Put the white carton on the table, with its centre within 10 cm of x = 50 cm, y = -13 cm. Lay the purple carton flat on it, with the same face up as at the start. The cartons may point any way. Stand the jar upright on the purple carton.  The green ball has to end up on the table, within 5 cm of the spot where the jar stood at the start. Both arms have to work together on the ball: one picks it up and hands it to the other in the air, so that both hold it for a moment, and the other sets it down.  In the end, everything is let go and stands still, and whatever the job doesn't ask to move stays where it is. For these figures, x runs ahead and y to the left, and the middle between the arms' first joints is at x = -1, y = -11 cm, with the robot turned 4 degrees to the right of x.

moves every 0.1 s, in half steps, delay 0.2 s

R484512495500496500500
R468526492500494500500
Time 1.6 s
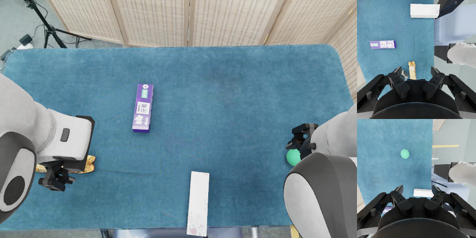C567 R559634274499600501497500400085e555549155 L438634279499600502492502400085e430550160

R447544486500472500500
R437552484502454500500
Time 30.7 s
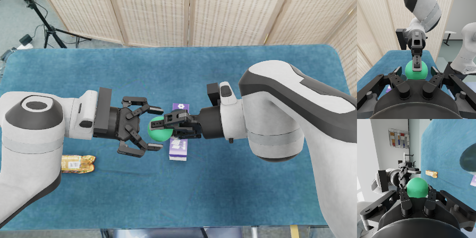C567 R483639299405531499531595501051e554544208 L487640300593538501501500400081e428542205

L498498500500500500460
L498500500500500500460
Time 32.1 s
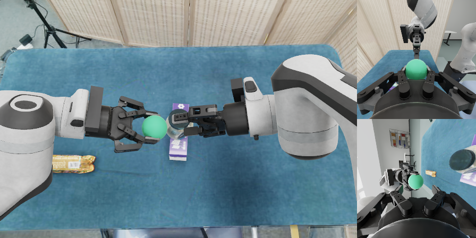C567 R502632300405530499530595501085e558543203 L475638301591541504505498400051e426542201

R552486502 L401542513480472533490
R522496499 L411550514477468539490
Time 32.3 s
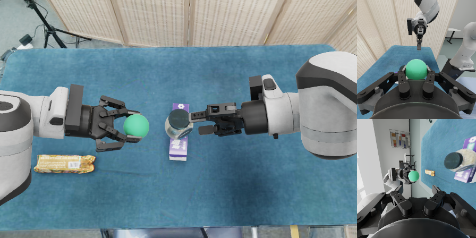C567 R508630300405530499530595501085e559543203 L465641302588547508512494401051e425542200

R508502501 L413550514477468537490
L411556514477468539490
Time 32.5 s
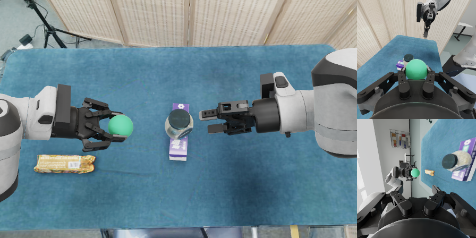C567 R511630300405530499530595501085e560543202 L456646304579560513525488404051e425542198

R504502500 L413558514477470539490
R504502500 L413558516477470539490
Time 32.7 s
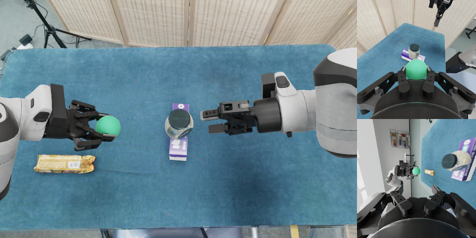C567 R511630300405530499530595501085e560543202 L446652305567572517539485409051e425542197

R504502500 L413560518477468539490
R504502502 L413560518477468539490
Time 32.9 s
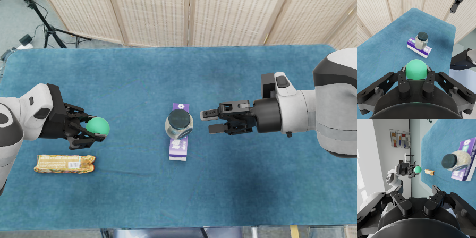C567 R511630300405530499530595501085e560543202 L436658307554582518551484416051e426542200

L413558518477468539490
L409558518475468538490
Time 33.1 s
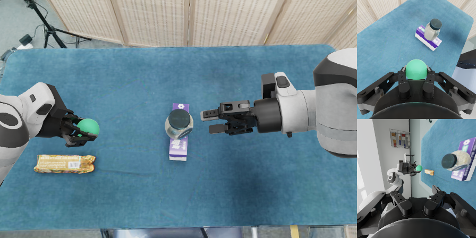C567 R511630300405530499530595501085e560543202 L427665309540590516563486424051e427542205

L409558518475468538490
L411564518477470537490
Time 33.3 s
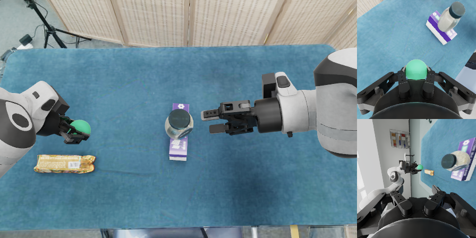C567 R511630300405530499530595501085e560543202 L415673311521597511576490436051e428543213

L409570518482474533490
L413578518489484521490
